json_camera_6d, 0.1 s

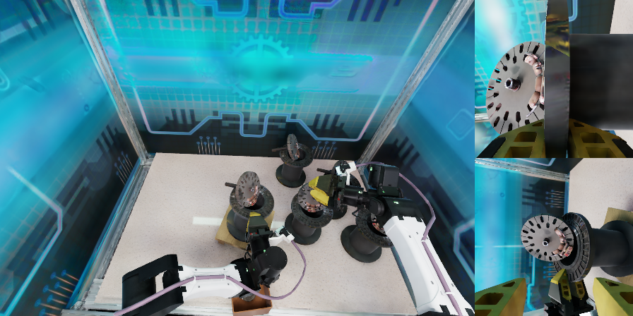R 233 95 680, -85 -12 50, 34 61 72, 46. L 49 189 715, -18 -71 68, -13 70 70, 13. Camera 895, 1 -68 -73
{"right": {"position": [0.233, 0.095, 0.680], "rotation": [0.396, -0.783, 0.480, 0.336, 0.610, 0.718], "gripper": 0.046}, "left": {"position": [0.049, 0.189, 0.715], "rotation": [0.976, -0.034, 0.217, -0.131, 0.701, 0.701], "gripper": 0.013}}

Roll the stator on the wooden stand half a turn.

{"right": {"position": [0.233, 0.095, 0.680], "rotation": [0.396, -0.783, 0.480, 0.336, 0.610, 0.718], "gripper": 0.046}, "left": {"position": [0.043, 0.181, 0.707], "rotation": [0.978, -0.121, 0.171, -0.041, 0.688, 0.725], "gripper": 0.000}}
